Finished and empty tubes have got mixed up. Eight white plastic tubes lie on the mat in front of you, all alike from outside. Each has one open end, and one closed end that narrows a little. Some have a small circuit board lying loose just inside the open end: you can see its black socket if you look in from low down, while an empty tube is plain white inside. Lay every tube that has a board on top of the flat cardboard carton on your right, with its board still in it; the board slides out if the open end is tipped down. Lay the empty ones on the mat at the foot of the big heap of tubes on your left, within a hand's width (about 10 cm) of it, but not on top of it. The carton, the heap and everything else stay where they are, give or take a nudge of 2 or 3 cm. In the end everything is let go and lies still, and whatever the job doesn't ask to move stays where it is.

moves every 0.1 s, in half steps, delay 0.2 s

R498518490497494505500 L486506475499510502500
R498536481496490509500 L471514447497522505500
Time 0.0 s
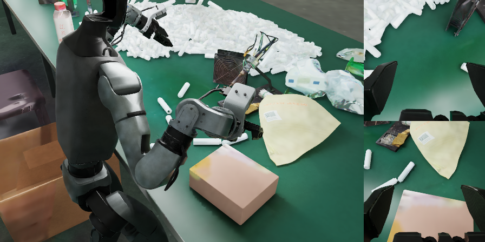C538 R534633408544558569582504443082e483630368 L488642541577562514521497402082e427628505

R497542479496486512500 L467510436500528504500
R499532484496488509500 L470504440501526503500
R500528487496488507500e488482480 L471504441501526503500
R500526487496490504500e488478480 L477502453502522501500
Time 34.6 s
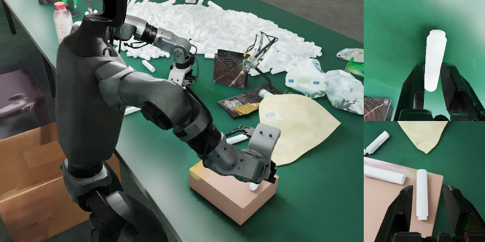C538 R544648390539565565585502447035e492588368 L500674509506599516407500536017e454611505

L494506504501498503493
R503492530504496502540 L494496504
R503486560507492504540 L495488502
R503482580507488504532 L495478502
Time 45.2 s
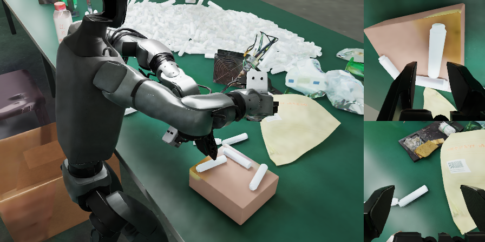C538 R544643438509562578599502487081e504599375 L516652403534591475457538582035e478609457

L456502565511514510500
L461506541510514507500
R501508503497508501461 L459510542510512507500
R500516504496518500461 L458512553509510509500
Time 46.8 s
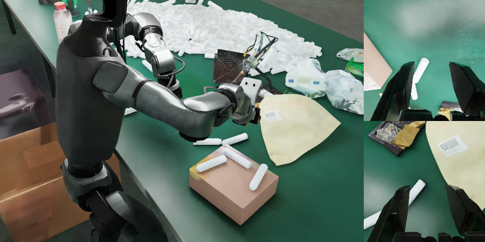C538 R543652440533571563588500453043e505602377 L492655441514599489465515593041e470604491

R496518513496522504500e509528513 L445516560504498515500
R496512509496516503500e506524510 L455512540503502513500
R496510507496516503500 L455512540503500513500
R499508506496518503500 L449516548502498514500
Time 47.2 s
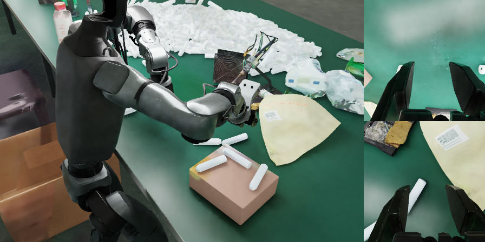C538 R543655441539573556582501443043e506604378 L484657451507599492463510592041e464602498

R495514511497518505500 L442518558501494516500
R498508508498514504500 L455512540501498512500
R499508506496514503500 L454512537501498512500
R498512508496518504500 L449516544499494515500
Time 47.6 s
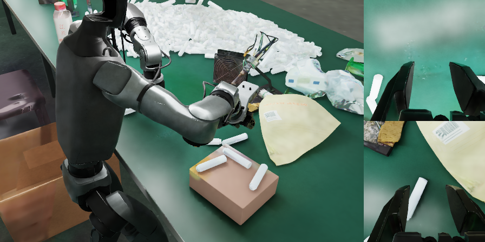C538 R543658442543576550575500434043e507608380 L476660460499600493459506591041e455602504

R496516512497518505500 L444518554498492517500
R496520509495524506500e502540523 L450514542497494514500
R497522510495528506500e500546527 L457512532498496513500
R497520510496530507500 L465510525497496510500
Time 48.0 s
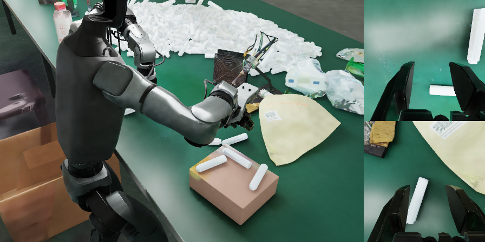C538 R542661443546578542567500426043e508611383 L468662468492599492454503589041e446602508

R504516506496530504500 L470510523497496510500
R498522508496530507500 L473510522498494508500
R497524510496528507500e492544534 L474510521498494508500
R498514508497518505500e489538526 L482506513499496506500
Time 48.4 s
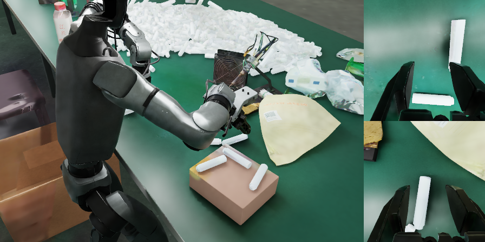C538 R542665444550581531553500415043e508618388 L463664473487599491452502587041e439601510

R503500504500508500500 L483506512497496505500
R507492499 L481508511496496507500
R500494504 L480508512496496507500
R498496508 L487504507497498505500
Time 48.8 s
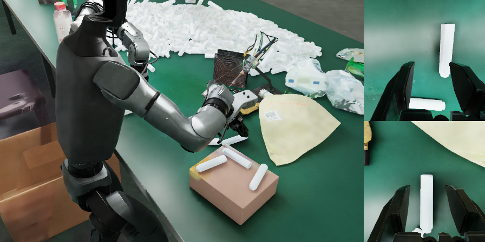C538 R542668445550583524543500410043e506624392 L460665476485598490449501586041e436601510

R496496509e491520509 L487504507500496504500
R497496505e490522511 L486504506500496504500
R502496501 L484506510497494505500
R505494498 L484506510497496505500
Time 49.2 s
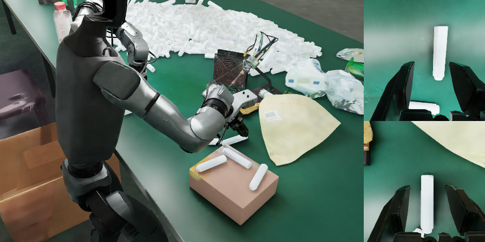C538 R541668445550583525544500410043e506625392 L458666478483598489448500585041e434601510

L487506507
R496502503 L490502502
Re494514508 L493502501
Re495512506 L494500499
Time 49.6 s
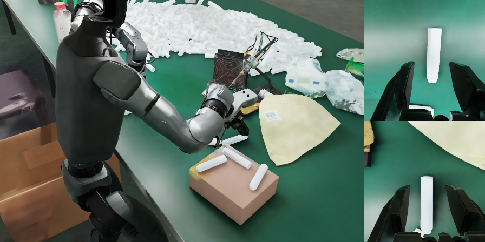C538 R542667445551582525544500410043e505627393 L457667479482598488447500585041e433601510

L494500499
R502500496 L494500499
L494500499
L496500498
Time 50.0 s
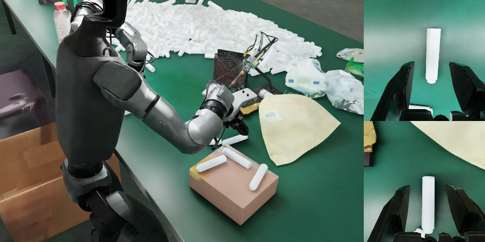C538 R542667446551582525544500410043e504628393 L457667480482598489447500585041e433601510

hold
hold
hold
hold
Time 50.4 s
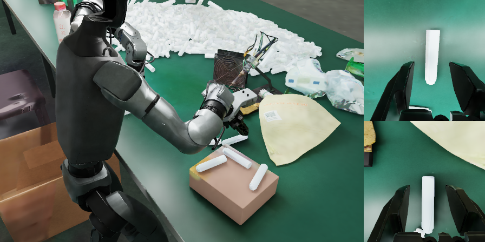C538 R542667446551582525544500410043e504628393 L456667480481597488446500584041e432601510

L498516499
L497532501
L502540505
L504538509
L505528507
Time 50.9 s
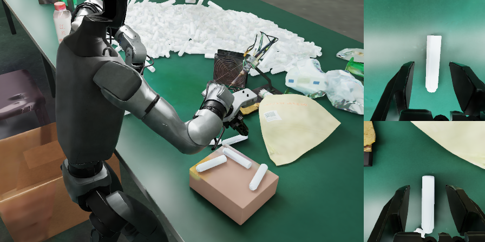C538 R542667446551582525544500410043e504628393 L455670479480597487446500584041e433602510

L505520507
L506510505503500499468
L504504504501500498468
L503502504501500498481
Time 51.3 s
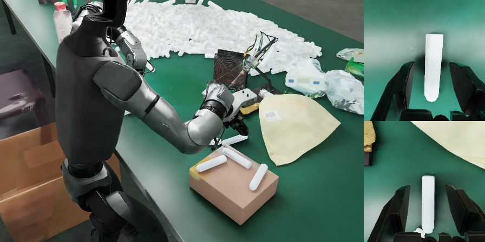C538 R541667446551582525544500410043e504628393 L455675479480597487446500584035e434605511

L503500504501500498493
L503500504503500499493
L501500503503500499493
L501486503
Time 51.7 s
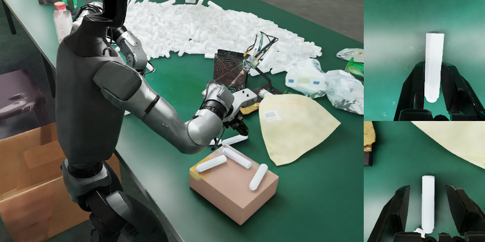C538 R541667446551582525544500410043e504628393 L455675479480597487446500584017e435605510

L502472501
L503450499
L501434494
L501452494
